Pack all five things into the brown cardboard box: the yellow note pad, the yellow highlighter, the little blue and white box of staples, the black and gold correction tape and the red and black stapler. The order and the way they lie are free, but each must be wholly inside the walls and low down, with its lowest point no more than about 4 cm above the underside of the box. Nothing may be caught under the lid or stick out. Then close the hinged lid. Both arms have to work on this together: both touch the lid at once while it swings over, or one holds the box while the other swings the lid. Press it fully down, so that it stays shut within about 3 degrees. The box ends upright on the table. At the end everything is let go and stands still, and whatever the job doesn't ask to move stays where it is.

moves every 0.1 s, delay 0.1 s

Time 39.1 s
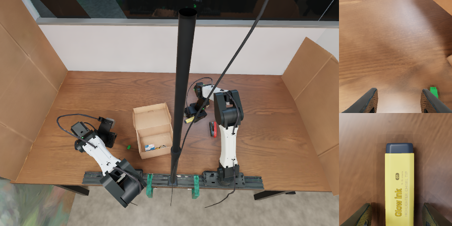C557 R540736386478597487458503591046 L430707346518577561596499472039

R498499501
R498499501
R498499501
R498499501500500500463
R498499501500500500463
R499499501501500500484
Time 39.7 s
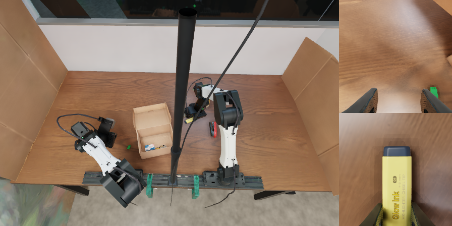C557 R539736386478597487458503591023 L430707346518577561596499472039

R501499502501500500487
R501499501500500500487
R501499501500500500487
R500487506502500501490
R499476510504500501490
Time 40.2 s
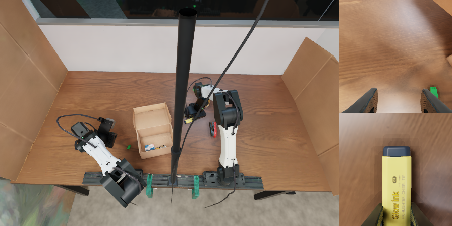C557 R539735386478597487458503591023 L430707346518577561596499472039

R499461509504500501490
R499451507504500501490
R498433505505500502490
R496418506507500502490
R486411500508500503490
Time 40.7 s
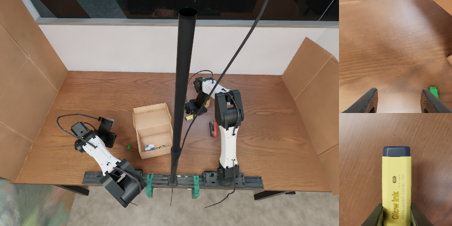C557 R539720386479596483458507591023 L430707346518577561596499472039

R476413493508500503490
R461435476506502503490
R452456464505504504490
R447473457507507504490
R447484456510510503490
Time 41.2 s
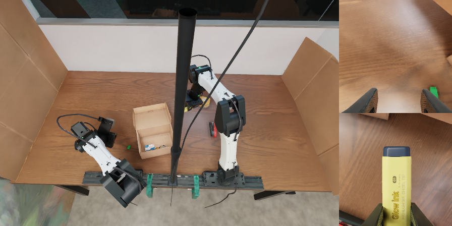C557 R523698378477597491457498590023 L430707346518577561596499472039

R447494455511513503490
R448500454511515503490
R451507455509517503490
R454511457509517503490
R462517463507517500490
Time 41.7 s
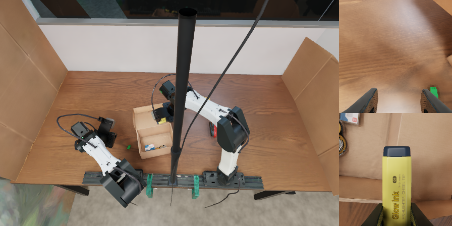C557 R494701360470595510465479591023 L430707346518577561596499472039

R469522469505515498490
R480509484505513500490
R488500494504510501490
R498499501502507500490
R501499504502505499490
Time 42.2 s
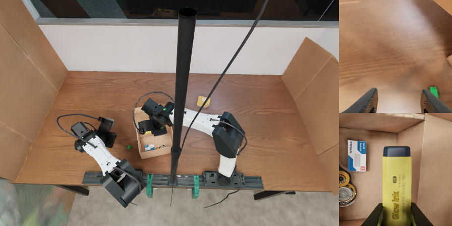C557 R483703351469593518474474593023 L430707346518577561596499472039

R501499503502503499490
R501499503
R501498503
R501498502
R500498502
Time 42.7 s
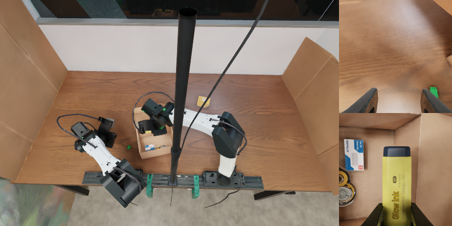C557 R483704352471594520476473593023 L430707346518577561596499472039

R500498501
R500498501
R499498501
R499498500
R499498500
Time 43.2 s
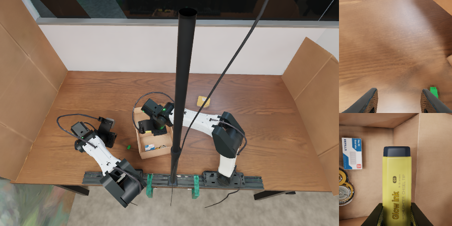C557 R483703352471593521477472593023 L430707346518577561596499472039

R499498500
R499498500
R499498500
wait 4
R501513494500501499490
R501526489499503497490
R504548489499503496490
R510567491498503495490
R515575494497503493490
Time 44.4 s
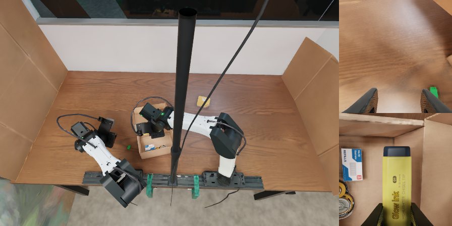C557 R480712350468592523479469593023 L430707346518577561596499472039

R517573493497502493490
R515560494497501495490
R515550493498500495490
R514537494498500496490
R513529494498500496490
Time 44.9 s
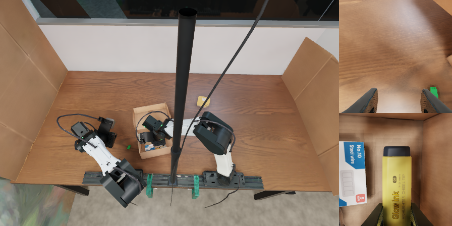C557 R482732350471593522479471593023 L430707346518577561596499472039

R512520494498500496490
R511516495498500496490
R511514495498500497514
R511513495498500497514
R511513495498500497511
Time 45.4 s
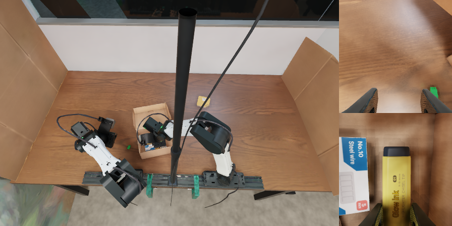C557 R482733350471593524479470593035 L430707346518577561596499472039

R512514492497500496500
R512514492497500496500
R512514492497500496500
R503493497499500499500
R494471503501500503500
R493450503501500503500
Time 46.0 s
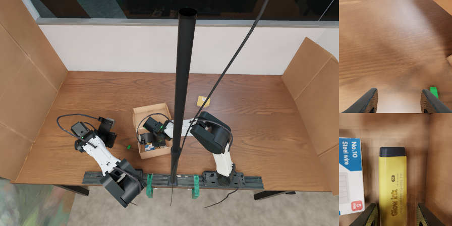C557 R483733349474594522479472594036 L430707346518577561596499472039

R490431505502500506500
R486410508504505510500
R487401508503511510500
R501407520502521510540
R513415532502528510540
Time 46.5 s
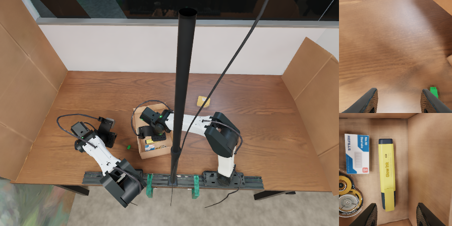C557 R484707349477595521486476596058 L430707346518577561596499472039

R533435545501535509532
R546448557501541509516
R555469557500544508507
R558482555500545507500
R558501552499546506500
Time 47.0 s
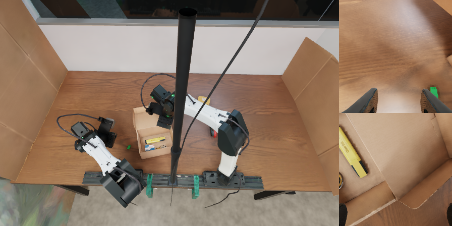C557 R502695368485595527536480591090 L430707346518577561596499472039

R558515549497546505500
R557523546497547505500
R557527545497547505500
R556526546498547505500
R556522549501547506500
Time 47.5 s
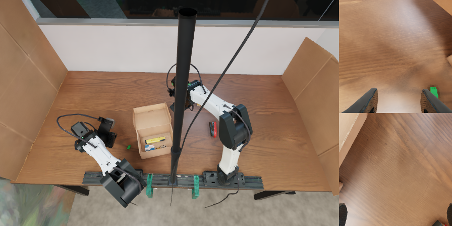C557 R525702387495596529583488554090 L430707346518577561596499472039

R554517555504547508500
R553512561507546509500
R553515561508543508500
R555520558507541506500
R550526547505534504500
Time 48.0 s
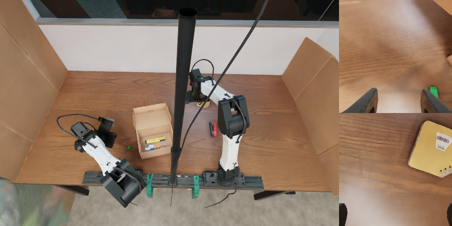C557 R546714407504594533600496499090 L430707346518577561596499472039

R544528541505528503500
R528521524503518502500
R515515510501510501500
R507504506501505501500
R506500505502503500500
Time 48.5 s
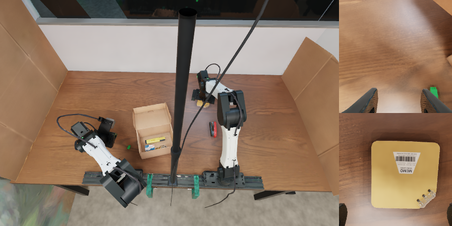C557 R556724414509595531597499477090 L430707346518577561596499472039

R506500505
R506499505
R506500504
R506500504
R506500504
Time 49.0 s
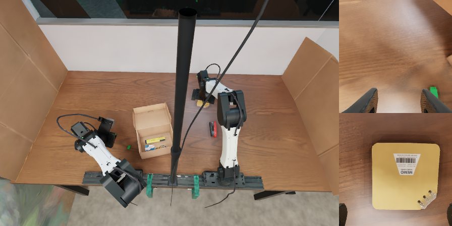C557 R556724415509594532597499476090 L430707346518577561596499472039

R505500502
R503500502
R502499502
R501499501
hold
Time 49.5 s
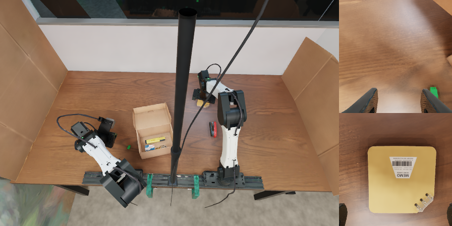C557 R557725415509594532597499475090 L430707346518577561596499472039

hold
hold
hold
R504506506
R508514510
R508523516501499501500
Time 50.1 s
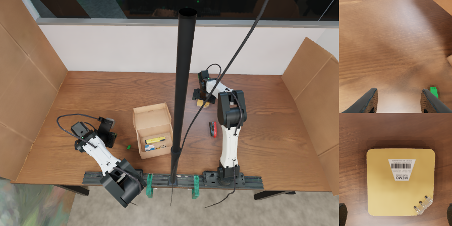C557 R558727417510594532597499474090 L430707346518577561596499472039

R505526519
R500520511
R496515502499498500500
R495506499
R495504498
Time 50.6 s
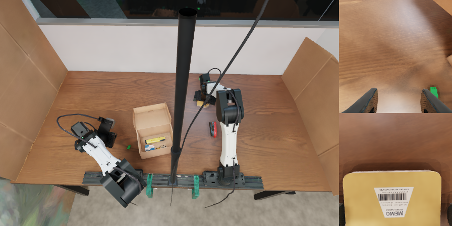C557 R561735420511594533596499473090 L430707346518577561596499472039

R495503498
R495502498
R495501498
R495501498
R496501498
R497501499
R498501499
R498501499
R498501499
R498501499
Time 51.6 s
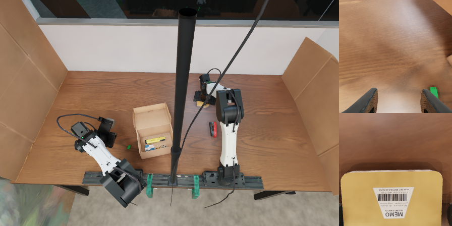C557 R561735420511594533596498473090 L430707346518577561596499472039

R498501499
R498501499
R498501499
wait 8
R502501499
R502501499
R502501499500500500474
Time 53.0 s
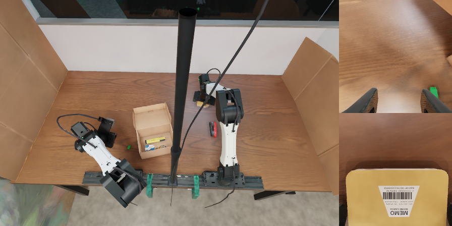C557 R560735420510594533597499474090 L430707346518577561596499472039

R502501499500500500474
R503501499500500500485
R503500499500500500485
R502501499500500500485
R503487504501500500490
R504473509503500500490
R506455512503499500490
R510438516505499501490
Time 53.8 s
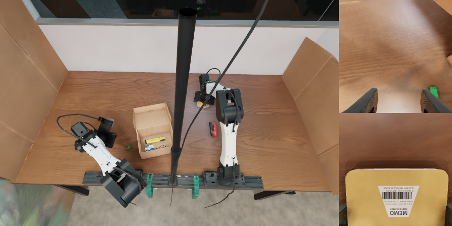C557 R560734418510596528597497476080 L430707346518577561596499472039

R512415524508500502490
R513398526510500503490
R499388520513501503490
R486388509513501502490
R473412482509502500490
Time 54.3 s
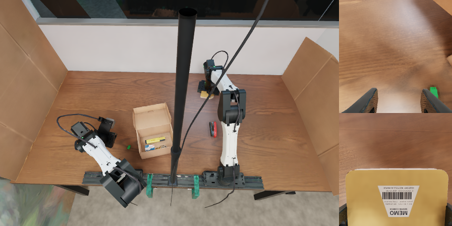C557 R563709420509597524597497476080 L430707346518577561596499472039

R463433463507503498490
R453449450506501498490
R451460446507501499490
R450469447508498500490
R450473449510496501490
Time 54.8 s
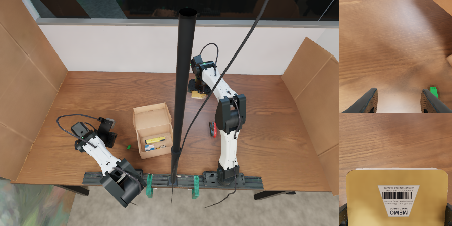C557 R541695401509596526598495483080 L430707346518577561596499472039

R450478448509494502490
R450483446508493502490
R450488446507491502490
R450491447507491502490
R451495448506490503490
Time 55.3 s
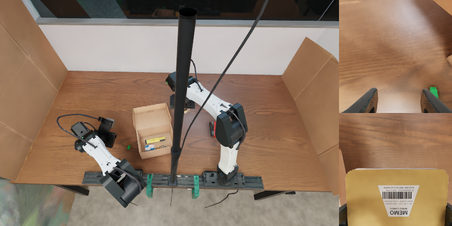C557 R516696377504595530600495502080 L430707346518577561596499472039

R451497449506491503490
R452505449505492502490
R451512450504492501490
R456513457504495501490
R461515464504497501490
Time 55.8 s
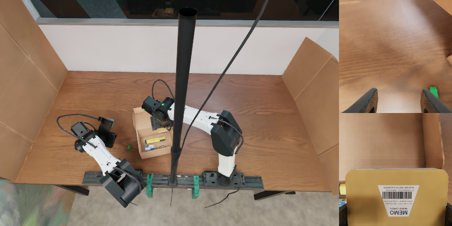C557 R492703354497595531597496523080 L430707346518577561596499472039

R472506477504500502490
R480495487503501504490
R489489498504503504490
R492488504504503504490
R493488506504503504490
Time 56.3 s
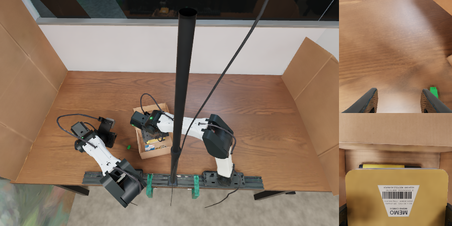C557 R486707346496595530597496526080 L430707346518577561596499472039

R493488506504502504490
R493488506504502504490
R494488506504502504490
R494488505503502503490
R495489504503501503490
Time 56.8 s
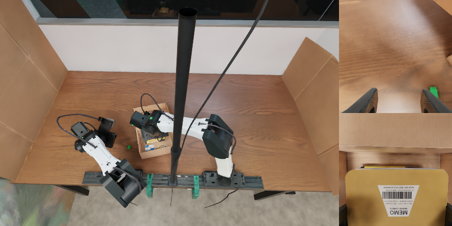C557 R485706347495595532597497524080 L430707346518577561596499472039

R497492502
R500497500
R500497500
R500497500
R500497500
R500497500
R500498500
R500498500
R500498500
R500498500
R500498500
R500498500
R500498500
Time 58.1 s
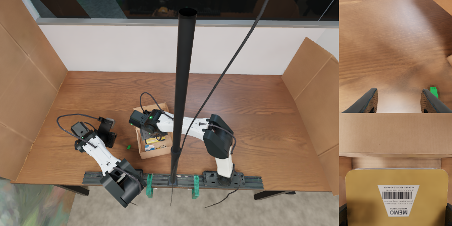C557 R484705347494594534597498524080 L430707346518577561596499472039

hold
hold
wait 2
R496503493497501505490
R492506486495502510490
R490520480493502511490
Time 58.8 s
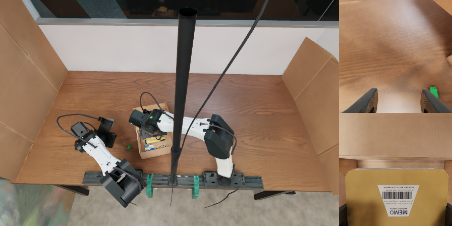C557 R481703348487593535597505523080 L430707346518577561596499472039

R490534477491501510490
R498559480491501503490
R508576484491501496490
R512574488493501492490
R514571489493500491490
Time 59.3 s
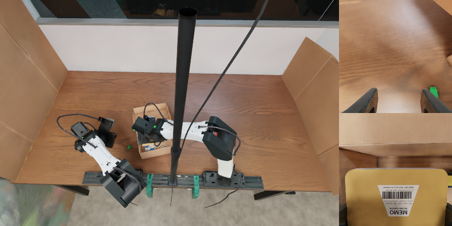C557 R476718344475592532596518523080 L430707346518577561596499472039

R514555490494500492490
R512541491495500493490
R511531492496500494490
R511527492496500494490
R512526492496500494514
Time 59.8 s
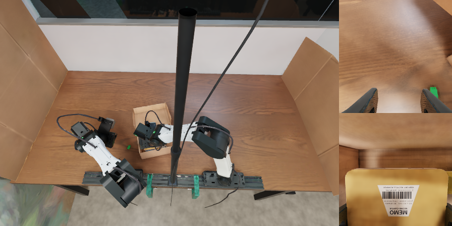C557 R477726343477592531596517522080 L430707346518577561596499472039

R512525492496500494510
R512524492495500494507
R512524492495500493500
R510520493496501494500
R507514494497501496500
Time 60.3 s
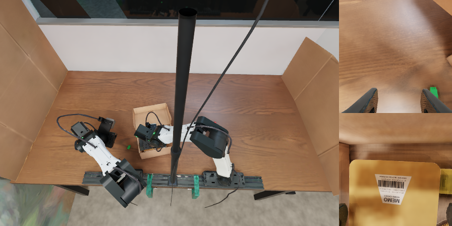C557 R478730342479593529596515522089 L430707346518577561596499472039

R498487500500500500500
R490465504501500503500
R491443507503501504500
R491425510504501506500
R504410520507502508500
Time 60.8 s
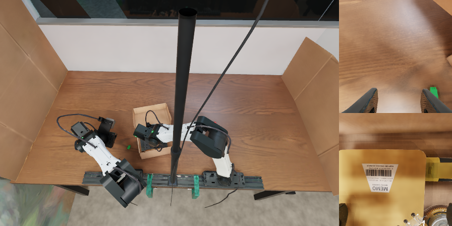C557 R482724340487596525598507521089 L430707346518577561596499472039

R519405529508503509500
R547429530506503504471
R566454527504504500471
R575472523503503498487
R576482522502502498500
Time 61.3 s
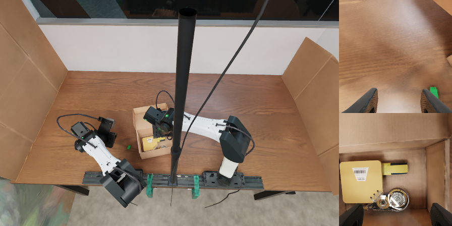C557 R503704348491596527599506513061 L430707346518577561596499472039

R570485525504502501500
R568488525505501501500
R567495525506501501500
R566500527506500500500
R567507525505499499500
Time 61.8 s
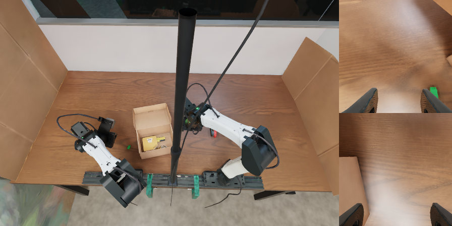C557 R534705357496596529600504502061 L430707346518577561596499472039

R567511523505498498500
R565522520503497498500
R562531518501497497500
R551535514500496498500
R541538510500495498500
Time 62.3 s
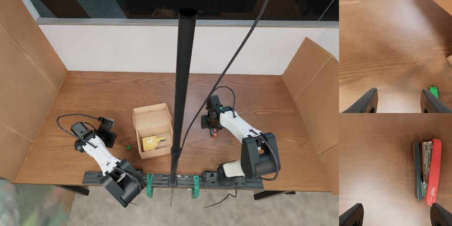C557 R562718365501595530600501495061 L430707346518577561596499472039

R525522510502495498500
R514506512504496498500
R506496513506497499500
R504494509505498500500
R504495505503499500500
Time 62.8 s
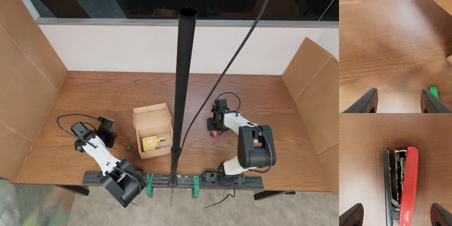C557 R568725367502595531600499498061 L430707346518577561596499472039

R504495505
R503494506
R503494506
R502494505
R501494505
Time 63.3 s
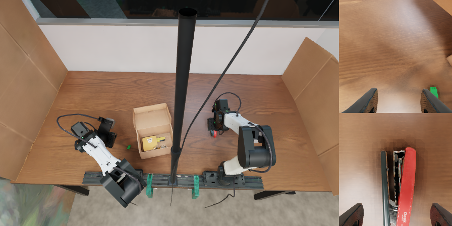C557 R569725367502595532600499498061 L430707346518577561596499472039

R500495504
R500495504
R500495503
R500495503
R500496503
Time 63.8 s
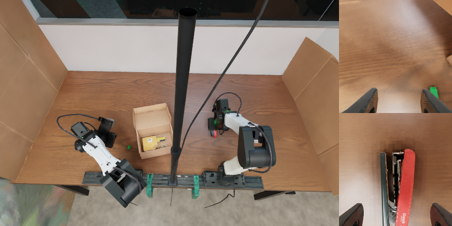C557 R569724367501595533600499498061 L430707346518577561596499472039

R500497502
R500498502
R500498502
R500498502
R500498502
R500498502
R500498502
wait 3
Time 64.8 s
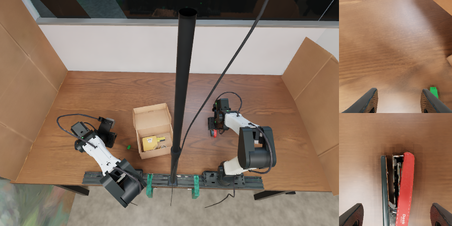C557 R569723368501594534600499498061 L430707346518577561596499472039

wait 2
R501511500499500500500
R503522499497501500500
R503535499496501500500
R502548495493501499500
R500542491493500499500
R499531489493499499500
